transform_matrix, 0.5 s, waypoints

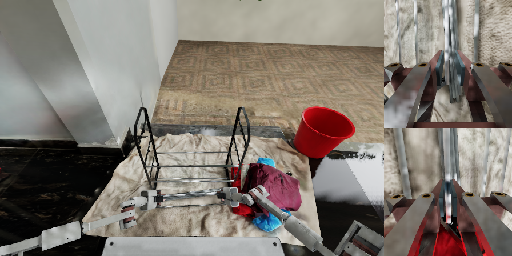R 588 -153 38, 48 24 -85, 87 3 50, 8. L 550 165 77, 46 -29 -84, -88 -3 -48, 17. Base. Camera 113 1 1051, 71 0 -71, 0 -100 0
right matrix: -0.147 0.866 0.477 0.588 0.971 0.034 0.238 -0.153 0.190 0.498 -0.846 0.038; gripper: 0.008
left matrix: -0.112 -0.879 0.464 0.550 -0.955 -0.033 -0.293 0.165 0.273 -0.476 -0.836 0.077; gripper: 0.017
base: 0.000 0.000 0.000

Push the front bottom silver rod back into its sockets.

right matrix: -0.148 0.866 0.478 0.588 0.971 0.035 0.237 -0.153 0.188 0.500 -0.846 0.038; gripper: 0.000
left matrix: -0.111 -0.878 0.465 0.554 -0.956 -0.034 -0.292 0.163 0.272 -0.477 -0.836 0.073; gripper: 0.018
base: 0.000 0.000 -0.001
